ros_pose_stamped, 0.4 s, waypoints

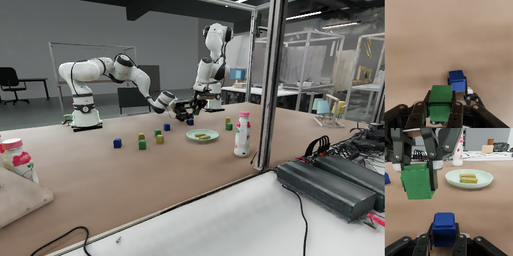R 296 85 19, 94 -1 -34, -1 -100 1, 32. L 321 117 92, -27 -5 -96, -5 -100 6, 32. Camera 1441 -610 386, -81 51 -29, 53 85 0
right_pose: {position: {x: 0.2957, y: 0.0854, z: 0.0192}, orientation: {x: 0.819, y: -0.001, z: 0.574, w: 0.004}}
right_gripper: {position: 0.0320}
left_pose: {position: {x: 0.3206, y: 0.1168, z: 0.0918}, orientation: {x: 0.990, y: -0.031, z: -0.136, w: 0.028}}
left_gripper: {position: 0.0319}

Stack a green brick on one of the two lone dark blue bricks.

right_pose: {position: {x: 0.2949, y: 0.0848, z: 0.0172}, orientation: {x: 0.820, y: -0.001, z: 0.572, w: 0.002}}
right_gripper: {position: 0.0000}
left_pose: {position: {x: 0.3092, y: 0.0947, z: 0.0786}, orientation: {x: 0.987, y: -0.008, z: -0.152, w: 0.048}}
left_gripper: {position: 0.0004}
